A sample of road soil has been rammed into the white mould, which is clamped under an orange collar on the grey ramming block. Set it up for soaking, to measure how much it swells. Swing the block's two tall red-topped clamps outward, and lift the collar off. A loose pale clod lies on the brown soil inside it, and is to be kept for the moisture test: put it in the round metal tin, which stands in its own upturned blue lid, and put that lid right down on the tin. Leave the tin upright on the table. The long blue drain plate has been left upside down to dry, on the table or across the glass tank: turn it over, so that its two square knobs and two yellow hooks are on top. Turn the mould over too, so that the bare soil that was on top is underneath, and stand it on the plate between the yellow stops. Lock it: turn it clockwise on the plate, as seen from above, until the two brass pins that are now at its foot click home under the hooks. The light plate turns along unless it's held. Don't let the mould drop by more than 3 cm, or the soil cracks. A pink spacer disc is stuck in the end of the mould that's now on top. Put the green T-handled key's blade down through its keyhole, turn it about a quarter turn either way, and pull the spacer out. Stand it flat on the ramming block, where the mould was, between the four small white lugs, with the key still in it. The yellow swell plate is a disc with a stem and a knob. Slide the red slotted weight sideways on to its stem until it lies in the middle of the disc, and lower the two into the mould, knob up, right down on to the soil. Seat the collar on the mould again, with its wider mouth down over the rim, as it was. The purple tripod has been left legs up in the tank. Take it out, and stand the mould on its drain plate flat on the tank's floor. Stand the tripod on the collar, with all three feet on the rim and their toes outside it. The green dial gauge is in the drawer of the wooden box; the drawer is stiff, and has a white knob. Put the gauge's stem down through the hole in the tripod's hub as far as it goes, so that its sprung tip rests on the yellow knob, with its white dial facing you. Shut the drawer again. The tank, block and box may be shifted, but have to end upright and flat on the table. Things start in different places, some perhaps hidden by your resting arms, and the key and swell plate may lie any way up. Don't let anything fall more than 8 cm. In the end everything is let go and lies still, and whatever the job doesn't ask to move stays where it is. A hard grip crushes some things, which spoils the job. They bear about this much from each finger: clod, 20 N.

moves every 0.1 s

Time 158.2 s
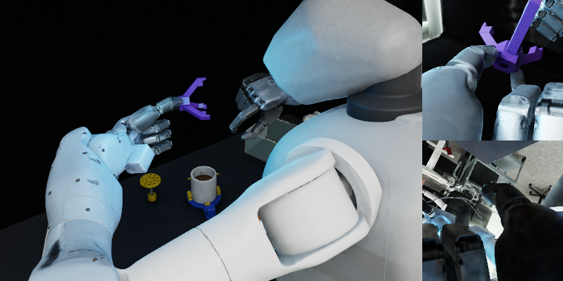C533 R516619437438571468565570529026e634595480 L485598429590473533495571571025e466599311

L512538514496502511490e496512513
L513541514495502512490e496513515
L514544515495503514490e496513516
L515548515496504515490e497514519
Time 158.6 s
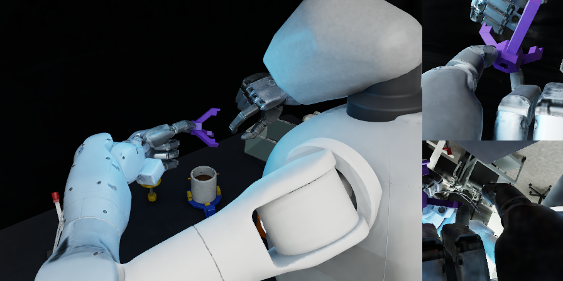C533 R516619437438571468565570529026e634595480 L490617435595494531483573566025e465605317

L517549515496504516490e497514520
L518549514496505517490e498514520
L518549514497506518490e499514522
L518549514498506519490e499514523
